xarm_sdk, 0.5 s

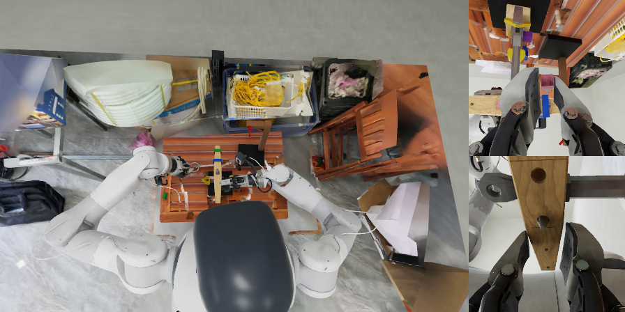R 294 60 229, -16 99 0, 0 0 -100, 31. L 361 209 224, 17 -45 -88, 94 33 1, 11. Camera 73 3 1325, 30 1 -95, 4 -100 0
right.set_servo_cartesian([294.0, 60.0, 229.0, -90.0, -0.1, 9.4])
right.set_gripper_position(209)
left.set_servo_cartesian([360.5, 208.7, 224.2, 179.2, 28.9, 108.7])
left.set_gripper_position(75)

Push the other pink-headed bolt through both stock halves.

right.set_servo_cartesian([294.0, 59.9, 229.0, -90.0, -0.1, 9.4])
right.set_gripper_position(90)
left.set_servo_cartesian([352.2, 180.5, 236.9, 178.5, 29.2, 98.0])
left.set_gripper_position(0)
